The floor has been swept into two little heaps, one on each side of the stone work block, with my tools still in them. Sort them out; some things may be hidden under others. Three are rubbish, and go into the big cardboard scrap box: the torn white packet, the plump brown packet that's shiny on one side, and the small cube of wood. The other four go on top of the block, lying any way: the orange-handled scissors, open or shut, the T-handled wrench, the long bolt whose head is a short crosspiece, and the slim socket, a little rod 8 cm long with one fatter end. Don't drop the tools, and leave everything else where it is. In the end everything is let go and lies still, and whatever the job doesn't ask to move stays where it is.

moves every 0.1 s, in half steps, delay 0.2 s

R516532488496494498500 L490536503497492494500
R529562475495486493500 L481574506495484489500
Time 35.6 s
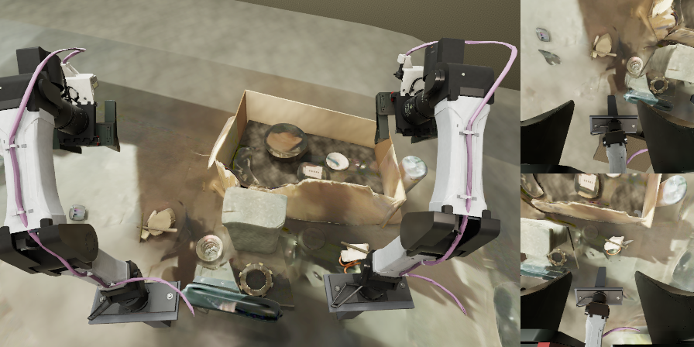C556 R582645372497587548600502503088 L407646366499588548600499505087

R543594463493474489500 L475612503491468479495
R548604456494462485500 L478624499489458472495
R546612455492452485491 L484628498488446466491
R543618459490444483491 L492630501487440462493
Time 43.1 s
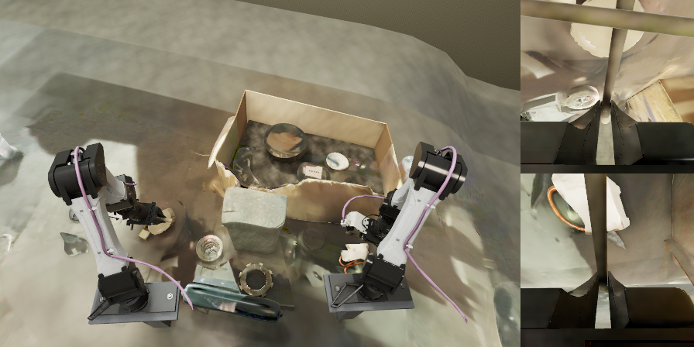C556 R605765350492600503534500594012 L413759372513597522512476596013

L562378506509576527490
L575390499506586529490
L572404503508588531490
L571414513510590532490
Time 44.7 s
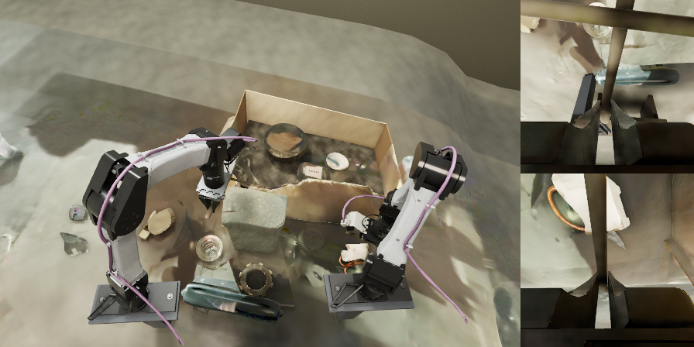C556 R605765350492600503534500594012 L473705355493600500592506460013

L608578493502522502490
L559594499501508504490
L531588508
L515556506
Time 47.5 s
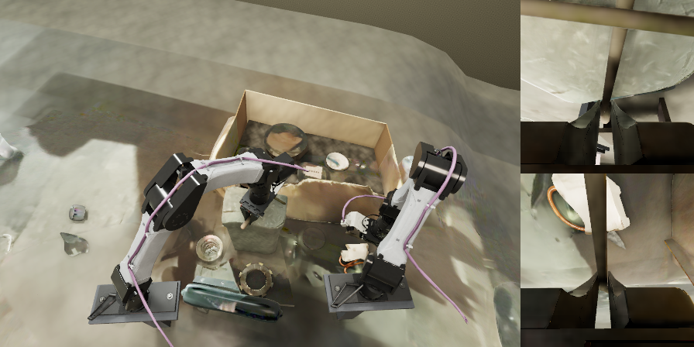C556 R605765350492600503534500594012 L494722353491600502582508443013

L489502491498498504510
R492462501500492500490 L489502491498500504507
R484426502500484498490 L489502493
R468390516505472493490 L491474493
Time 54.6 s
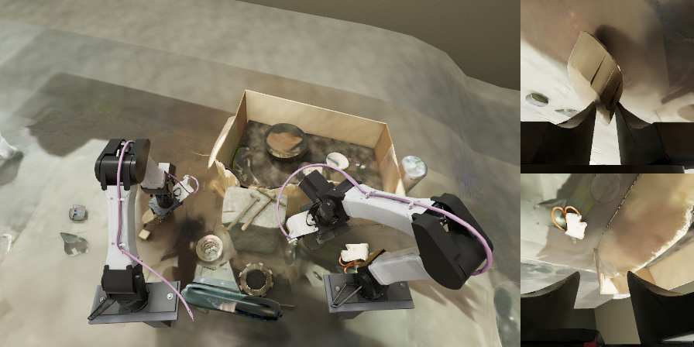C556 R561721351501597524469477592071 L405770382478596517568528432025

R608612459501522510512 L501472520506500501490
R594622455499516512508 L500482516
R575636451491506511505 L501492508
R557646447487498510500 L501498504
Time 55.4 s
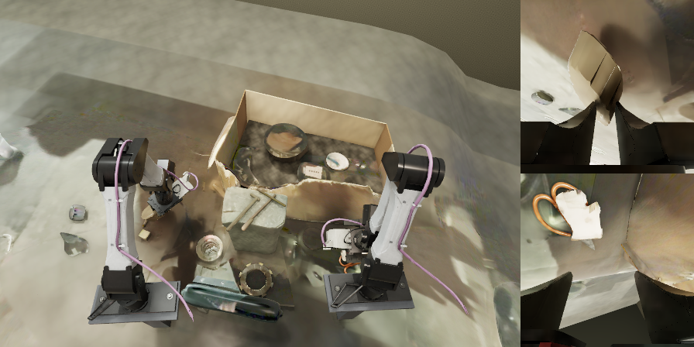C556 R592762348503595532499468595087 L405766384478596519568529433025

R492546499499494506500 L500498504
R491518493497496506500 L500498504
R493500493499498506500 L500498504
R493498495 L500498504
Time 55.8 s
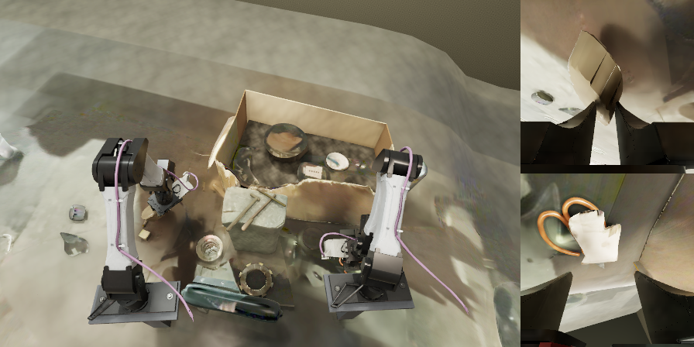C556 R592774349501595531496469595087 L405766384478596519568529433024

R493498493 L500498504
R493498493 L500498504
R495498491 L500498504
R497498492 L500498504
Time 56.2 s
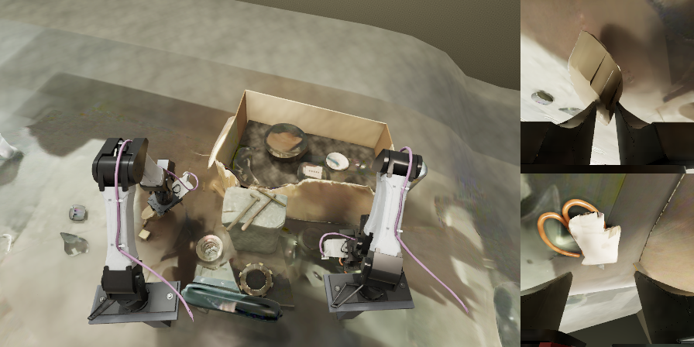C556 R592774349500595531496469595087 L405766384478596519568529433024

R497498492
R497498492
R499498492
R499498494
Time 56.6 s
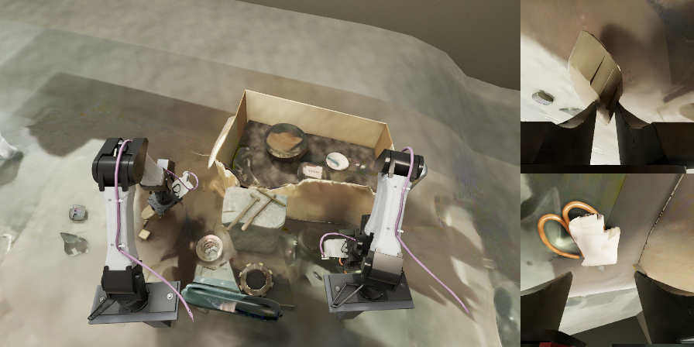C556 R591774349498595531496469595087 L405766385478596519568529433024

hold
hold
hold
hold
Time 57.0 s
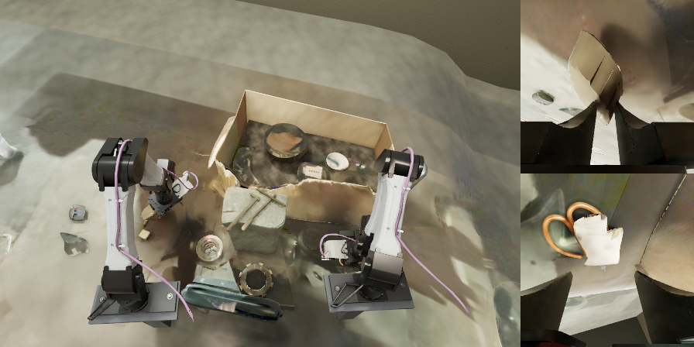C556 R591774348498595531496469595087 L405766385478596519568529433024

R497520508500494498500 L506462501498506498490
R492542515500490498500 L512424503499510496490
R490560519498488500500 L524382515501518492490
R488562529500486498500 L536366517499524490490
R490554531502490498500 L558370517498532488490
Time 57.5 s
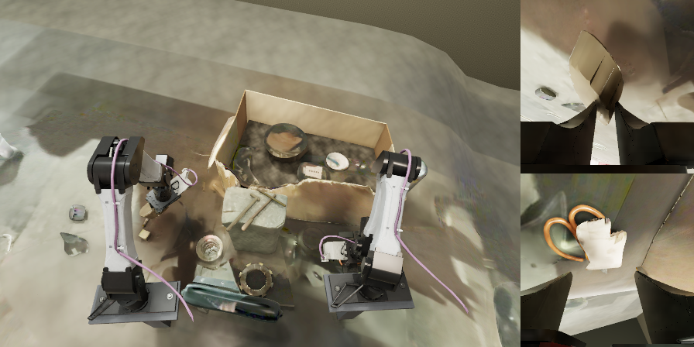C556 R591779348498596529495471595087 L405754386479596519567529432024

R493550527502492500500 L579376528498538484490
R495546526 L598384538500542482490
R495544524 L607388544500544480490
R494532515502496500460 L619400545501546478490
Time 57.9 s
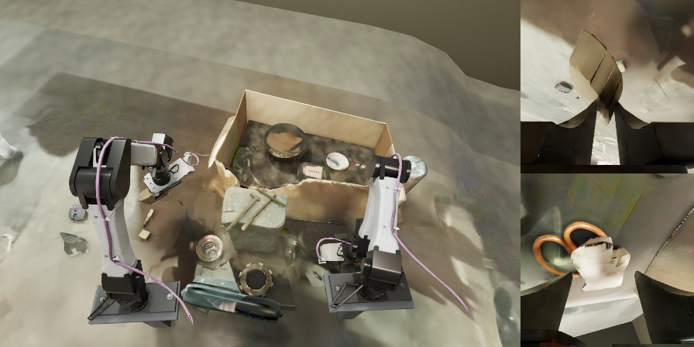C556 R590787352497595530491470595087 L414731388487598518557522421023

R495520509500496500460 L628410544501546478490
R495510507500498500460 L637422545503546476490
R495508509500498500460 L645428546503548476490
R495508509500498500460 L652446545503548476490
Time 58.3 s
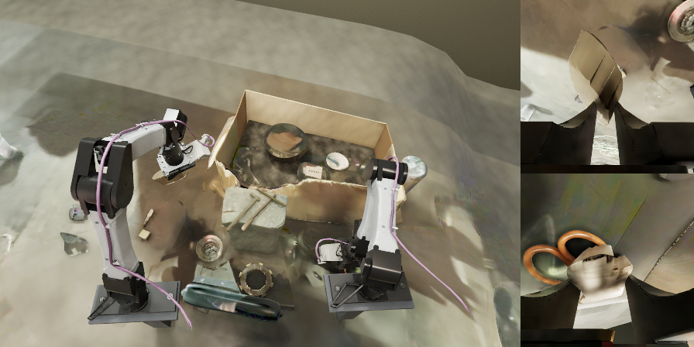C556 R590790352497595530491470595057 L433713394500598519540518410023

R495508509500498500460 L656468546501550478490
R495506509 L658500540495550479490
R495504507 L661520536494548481490
R496478503 L662534540496546481490
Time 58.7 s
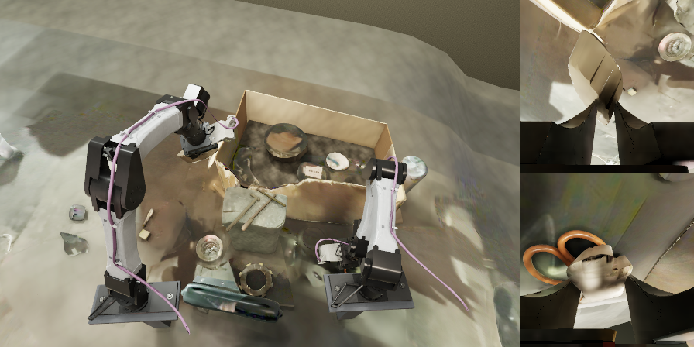C556 R590790352498595530490470595057 L456698403515596523520520404023

R494452499 L664544539498546482490
R496418503 L661568536500544482490
R498392502 L655588532500544484490
R501392506 L644616528500540486490
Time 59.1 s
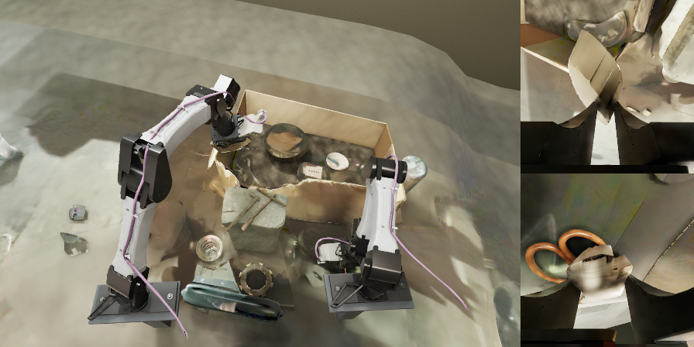C556 R589785352496596528490472595056 L481699412529593523501524403023

R503402506506500499490 L634634527502538486490
R504438502 L613656518500532488490
R502466498 L595668512499530490490
R503486492 L572680503497522494490
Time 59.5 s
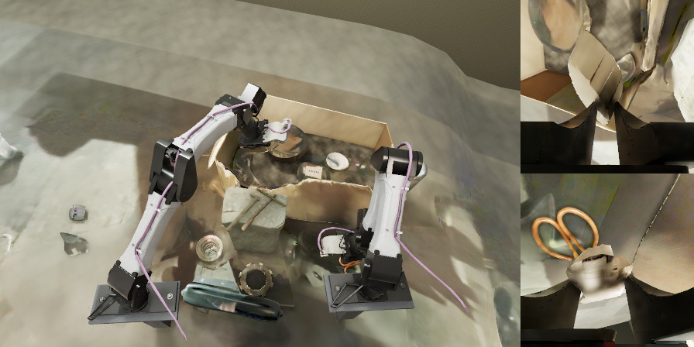C556 R589770353496595530489470595056 L502714419540589522486530406023

R503488490 L557688495494518497490
R503488490 L540684487492514499490
R503488490 L528680483492510499490
R503488494 L521650480492510499490
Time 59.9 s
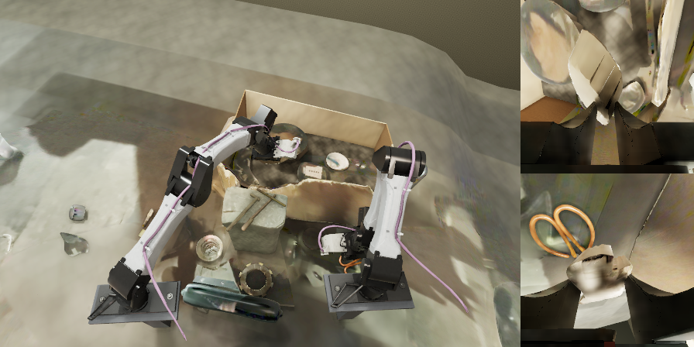C556 R589770353495595530489470595056 L511738422544588521481532407023

R504492500 L515624480492508499490
R506496503 L514584482494508497490
R504498500 L516554482496508498490
L516540482494508497490
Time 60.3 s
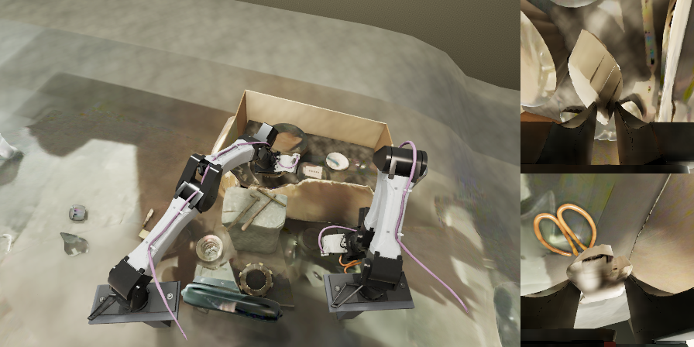C556 R589769353496595530489470595056 L511754422543588519480530407022

L515540480494508497490
L513542479494508497490
L509548475492508499490
L507548475492508501490
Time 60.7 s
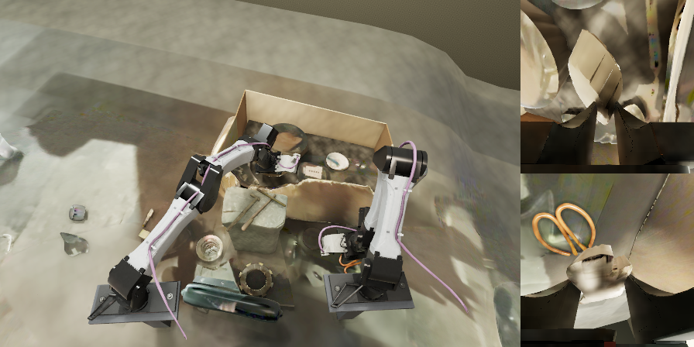C556 R589769353496595530489469595056 L512753423545587521480532407022

L503542478492506501490
L501520490
hold
L502500496
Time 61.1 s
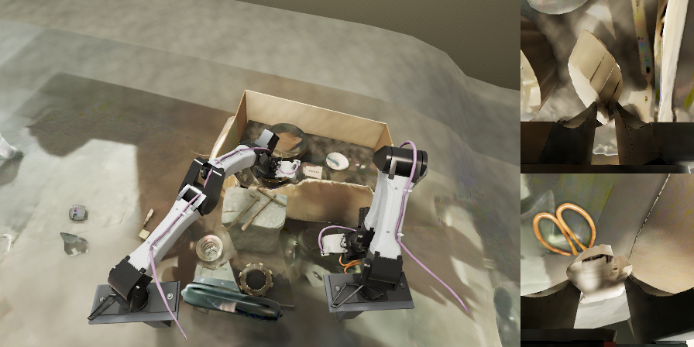C556 R589769353496595530489469595056 L513759420544588517477529407022

hold
hold
hold
hold
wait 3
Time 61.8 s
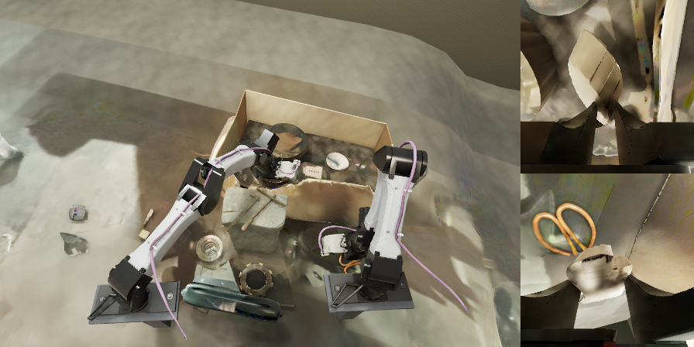C556 R589769353496595530489469595056 L513759420545588516477529407022

hold
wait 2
R502464512498508502490 L498500500500498502516
R503428525498514504490 L498500502502498502516
R508388562504522502490 L498500502502498502513
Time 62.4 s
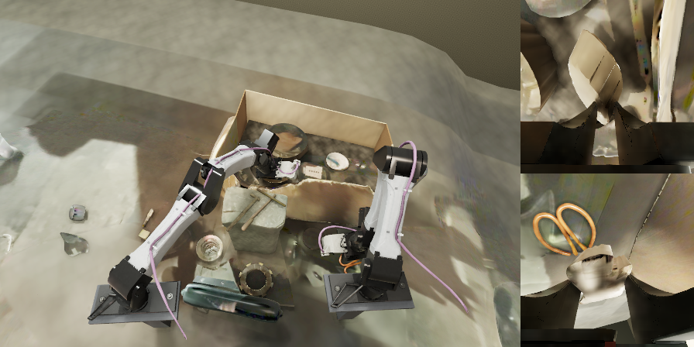C556 R588768351495596526489474596056 L513759419546588516477529407023

R513370588508530503490 L496500503
R513366602505538505490 L492474503
R515362625509542505490 L488448502
R516364633507548505490 L484418500
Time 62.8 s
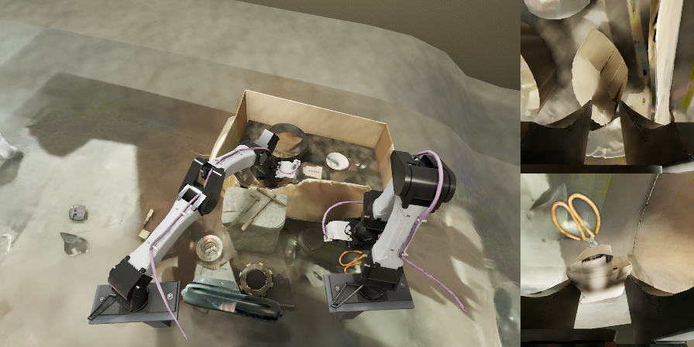C556 R590749354495598518502482598056 L513759419546588515476528407037

R512366629503552506490 L487378508506496501500
R512372630501554506490 L482330516506490499500
R511374634501556506490 L470310514504484499500
R511388638499558506490 L437318502498474502500
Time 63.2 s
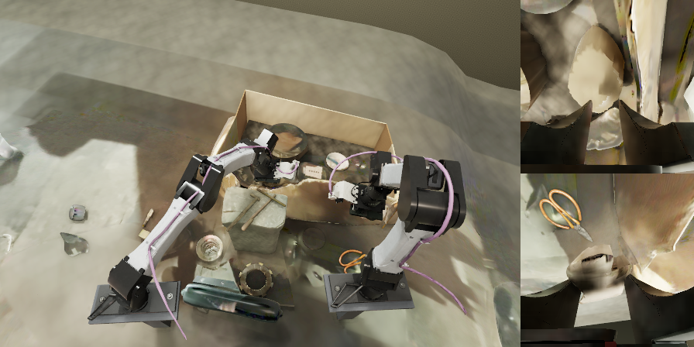C556 R593726371496599515526486596056 L511752415543590511476523406036

R507402636495560505490 L410334491494466503500
R508424646494560503490 L373366482487456506506
R508440658496560501490 L350388477485450508506
R508496658496560501490 L335414467482448512508
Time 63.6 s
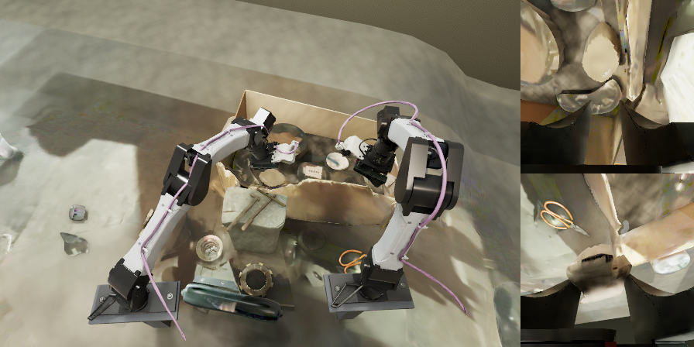C556 R596708391497600509552494585056 L503727411541591510487516402039

R507542652496558501490 L332430459482446514505
R501598619492554501490 L332448455482444514506
R497632590492552499490 L331460451484442516500
R493648560492546499490 L329472448484440518506
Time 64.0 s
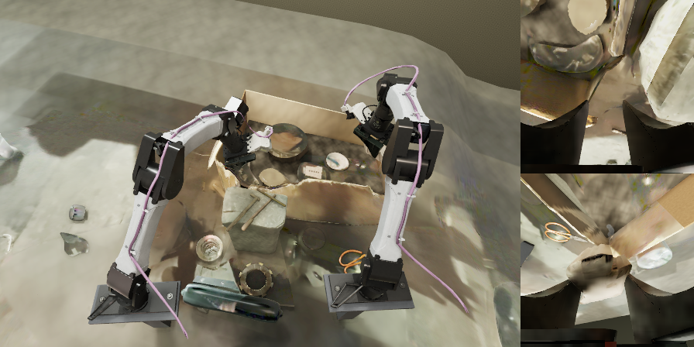C556 R600710415498600505574498567056 L478718404534594507512503401048

R492652545494540499490 L327482446484438518505
R490652533496530500490 L329494446485438520507
R492656529500522498490 L328504444485438520500
R491648521502514498490 L332514443487440523506
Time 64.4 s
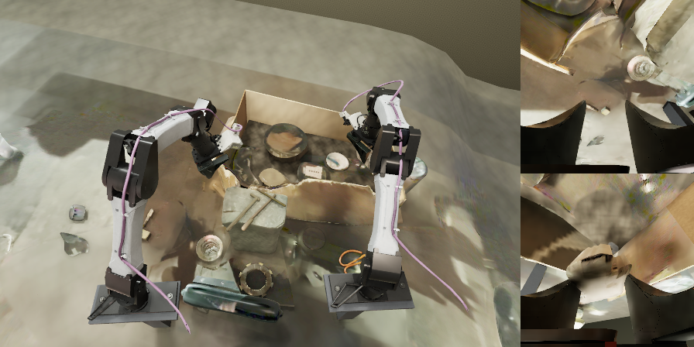C556 R600735421499600498586502552056 L453718395525597504542493410056

R492640515502510498490 L334522441489440523500
R491614507 L340534446493444523506
R490596501 L341542446493446523500
R489562505 L348556445493450523506
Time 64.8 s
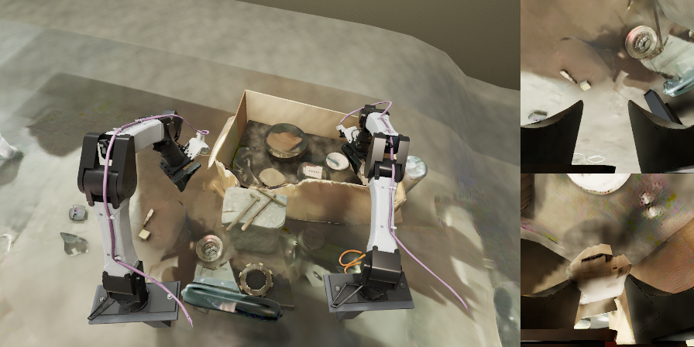C556 R601757423499600499588501547056 L428724386517599500569489428063

R491534511 L354568445495452524500
R492516517 L368588443493458523505
R494512519 L377608438487460521500
R492512519 L396632433484470518500
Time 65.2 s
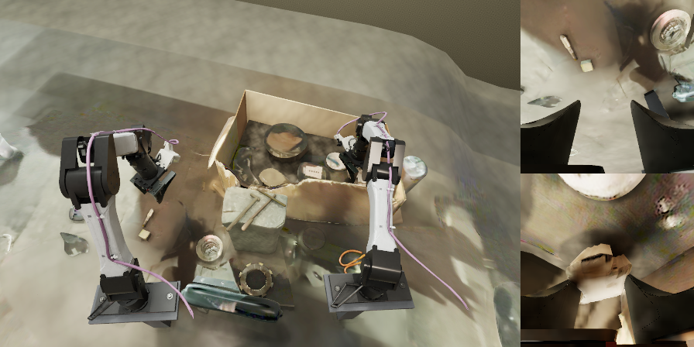C556 R600763421499600497589503546056 L407735381508600505586495449070

R492512519 L409640434484478514500
R493512511 L433644443486488512500
R490514501 L450646451489494509500
R492510499 L467622458489498509500
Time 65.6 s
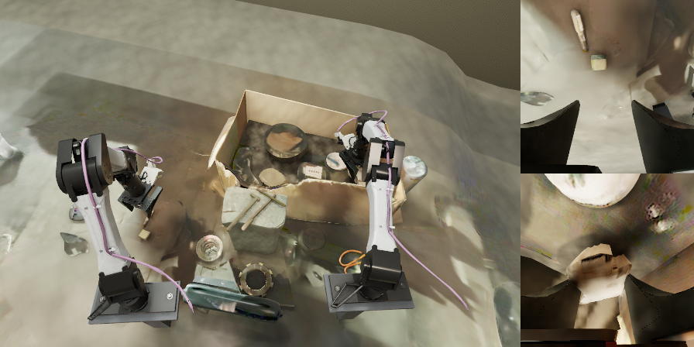C556 R601763423499600499589501545056 L393759376504600503593497462072

R494504501 L474598467491500507500
L473548489497502508500
L471514504501502510500
L471496506503502510500
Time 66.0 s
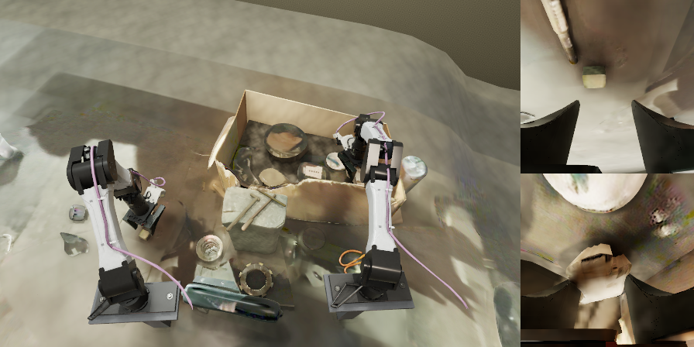C556 R599764424500600499589501546056 L393778370505600497593495463072

L471496504503500510500
L474496499501500508500
L474496497499500508500
L478496497499500508500
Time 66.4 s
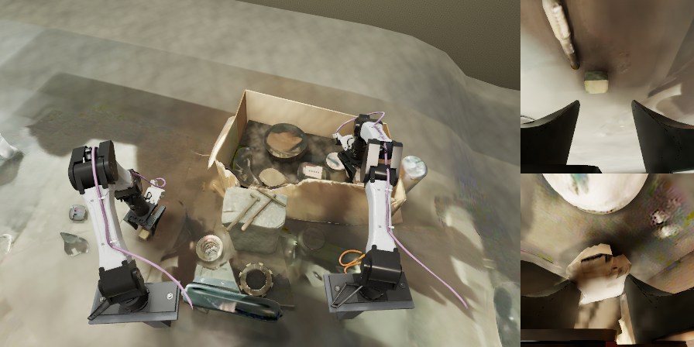C556 R599764424500600499589501546056 L392778371504600498593496463072

L484496498
L492498501
L496498501
hold
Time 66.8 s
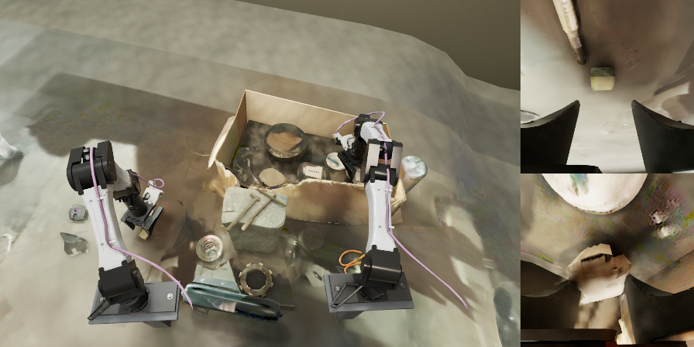C556 R599764424500600500589501546056 L389778370500600498593499463072

hold
hold
R500500500500500500516 L500516502502500498491
R500500500500500500516 L498534504502502498491
